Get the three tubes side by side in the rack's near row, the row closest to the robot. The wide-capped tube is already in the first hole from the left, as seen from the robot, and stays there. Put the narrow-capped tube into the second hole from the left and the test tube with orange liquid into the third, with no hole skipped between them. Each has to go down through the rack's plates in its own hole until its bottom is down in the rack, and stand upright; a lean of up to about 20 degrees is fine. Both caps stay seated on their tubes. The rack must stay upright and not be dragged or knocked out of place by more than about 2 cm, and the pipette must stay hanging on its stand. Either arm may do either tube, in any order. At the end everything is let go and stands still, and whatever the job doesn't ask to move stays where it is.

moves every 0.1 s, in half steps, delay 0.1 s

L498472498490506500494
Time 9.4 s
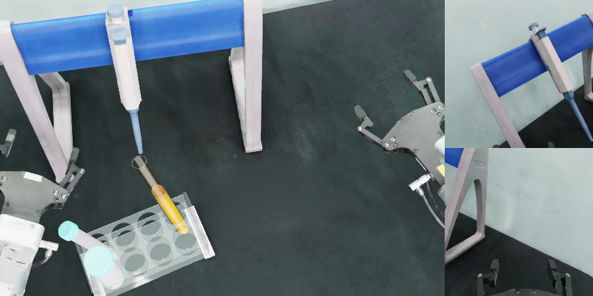C566 R555660344450508586581467549070e624636219 L448658325512509599591538485070e432633182

L499442496482512500494
L494428491477516501491
L497442485471518502494
L496462479471518502493
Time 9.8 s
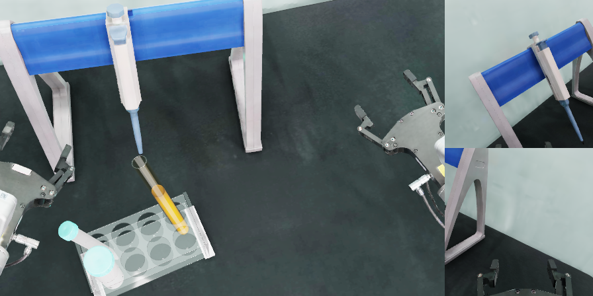C566 R555660344450508586581467549070e624636219 L449650322523529593589532468060e425627182

L499474477471520502500
L497488475469520502494
L497490477471518502500
L497498475469518502494
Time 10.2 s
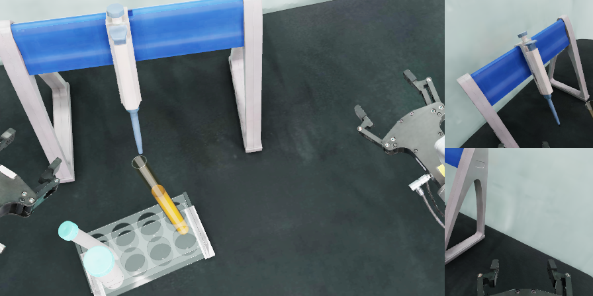C566 R555660344450508586581467549070e624636219 L449648316536549579583523449054e418618185

L497502475469518502500
L495500476469518502495
L495504474469518502500
L495504474469518502494
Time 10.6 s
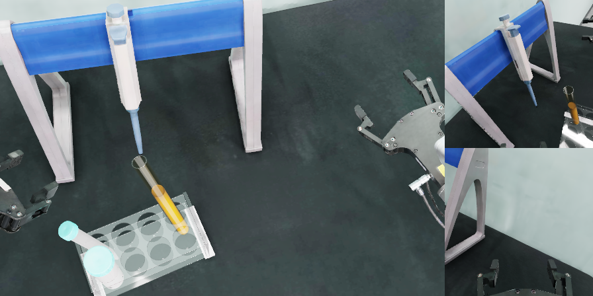C566 R555660344450508586581467549070e624636219 L450650309546566559574508433048e415611192

L495506474469518502500
L497504477469518502494
L499504477471518500500
L498500489484510501500
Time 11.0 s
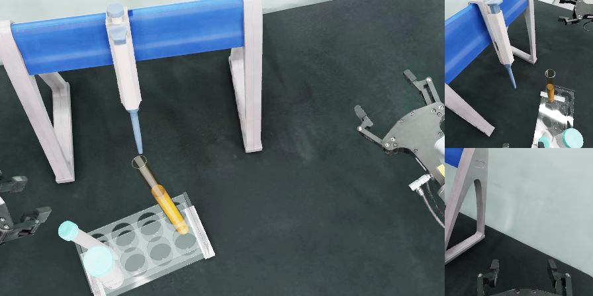C566 R555660344450508586581467549070e624636219 L450652303553578534563491423041e414605200

L497502493485508501500
L501504486482510500500e498464530
L500502488484510501500e498460530
L494502489487508503500
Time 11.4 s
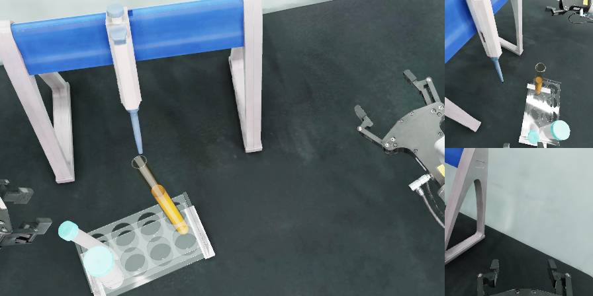C566 R555660344450508586581467549070e624636219 L450653300555581521558481421041e415600206

L496502491487508502495
L500504488486508499495
L498504489485508501500
L495500495491504502500e498460518
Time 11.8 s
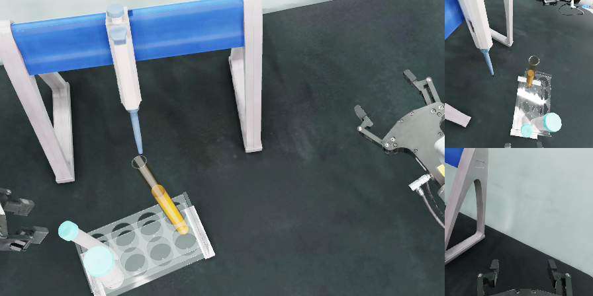C566 R555660344450508586581467549070e624636219 L451654297557582510553473420037e415595211

L493498503
hold
hold
hold
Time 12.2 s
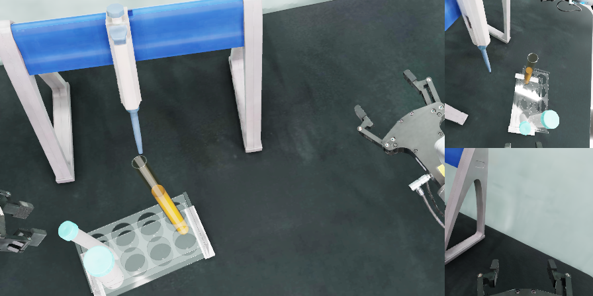C566 R555660344450508586581467549070e624636219 L450653297555583509554473420036e415592213

hold
L516514499500502502500
L531526500499502504500
L529522496
L521520496e499492504
L516522499e499488504
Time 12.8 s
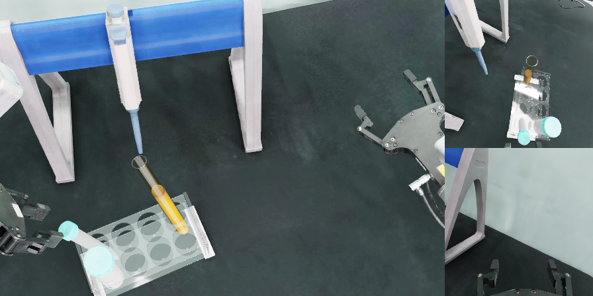C566 R555660344450508586581467549070e624636219 L455658298555583509553473420036e416592213

L511522498
L510514500
L512512500
L510512500
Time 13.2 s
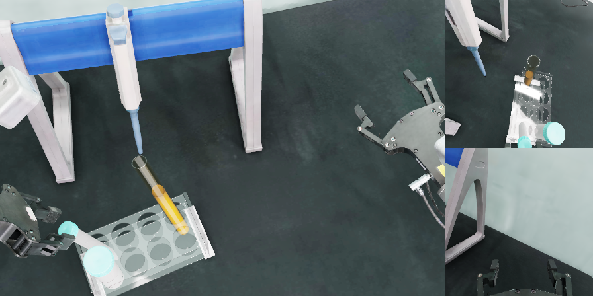C566 R555660344450508586581467549070e624636219 L457661298554584509554474420036e416591214

L510514500e501490504
L510514500e501488504
L504512499
L504506501502500502474
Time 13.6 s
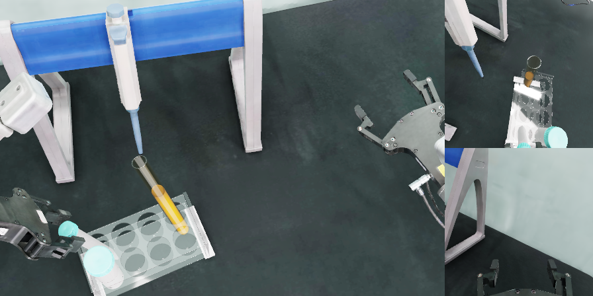C566 R555660344450508586581467549070e624636219 L459663298554584508554473420036e417591215

L502502500500500502474
L500502498500500500484
L498502498500500500490
L498502498500500500490
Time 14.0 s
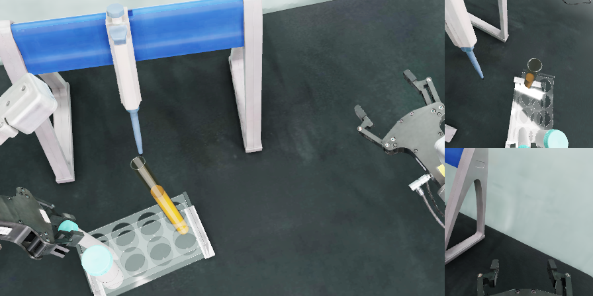C566 R555660344450508586581467549070e624636219 L459664298554584509554474420021e416590215

L500502498500500500490
hold
L498500500
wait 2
L500492500
L500486502500500502490
L502468502502502509490
L504456503503502513490
L512442502506502520490
L516434499509504526490
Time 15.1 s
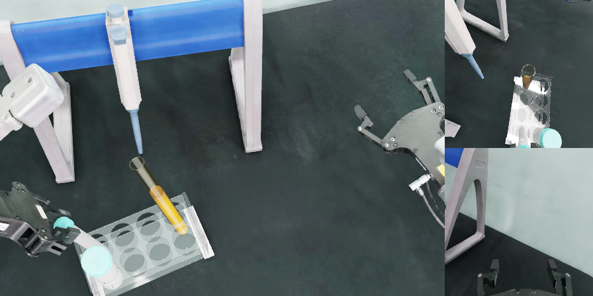C566 R555660344450508586581467549070e624636219 L459657298545589510556480420021e415586215

L525426499508506528490e497444505
L523428499508506528490e502438511
L536440505507504524490
L552452513505504517490
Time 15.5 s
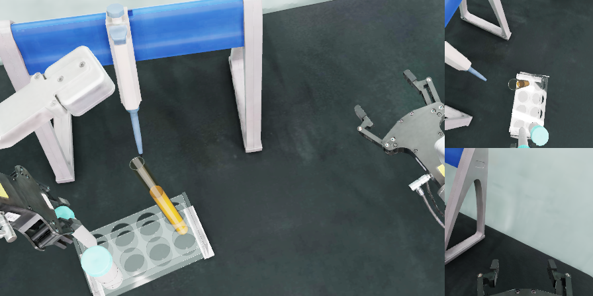C566 R555660344450508586581467549070e624636219 L464643298527595513557495418021e415578216

L555474503502504509490
L544488493503502505490
L535494489
L528496492502502502490e507484507
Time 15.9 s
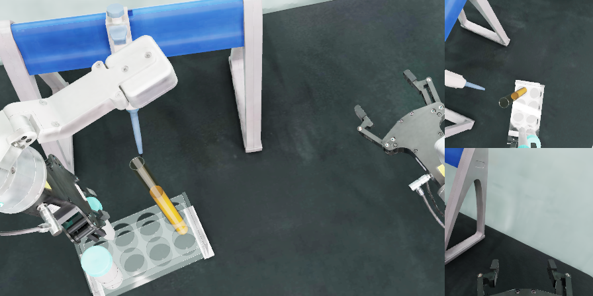C566 R555660344450508586581467549070e624636219 L472640297522596514556500417021e418575219

L518500490e502482502
L509502487
L507504487
L507504487
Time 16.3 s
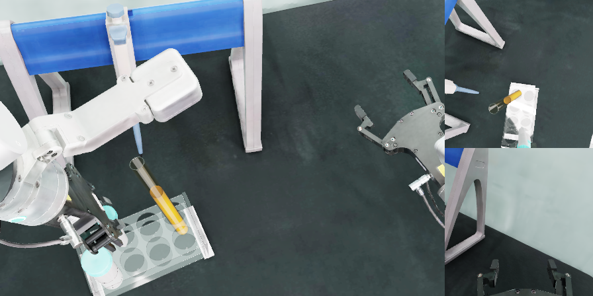C566 R555660344450508586581467549070e624636219 L475641295521597515556501417021e418574219

L509502487
L509502487
L506502491e498484498
L505500497e500482500
